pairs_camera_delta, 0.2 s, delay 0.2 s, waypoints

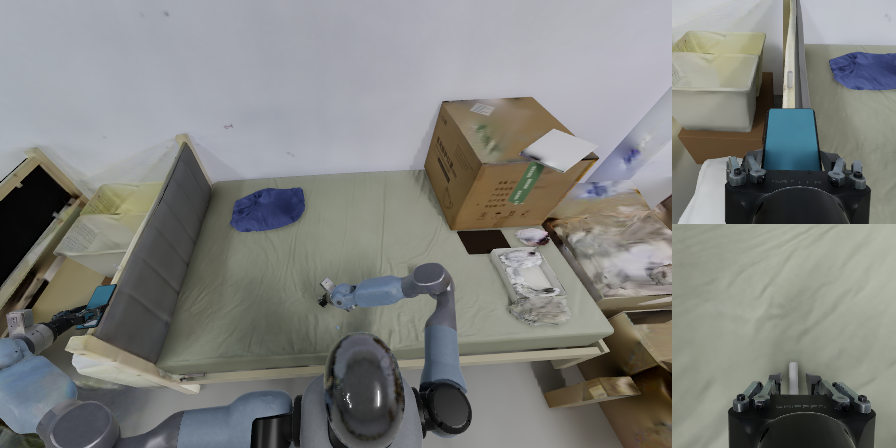R -71 364 1323, -34 29 89, 68 -58 45, 30. L -828 282 941, -5 -15 99, 100 -7 4, 71. Camera 1261, -2 -64 -77

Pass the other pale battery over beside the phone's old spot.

R: position x=-1 y=+3 z=-1 rotation rx=-0.3 ry=-0.2 rz=-0.1 grip=+2 | L: position x=-2 y=+10 z=+10 rotation rx=+0.1 ry=+0.0 rz=+0.0 grip=-41
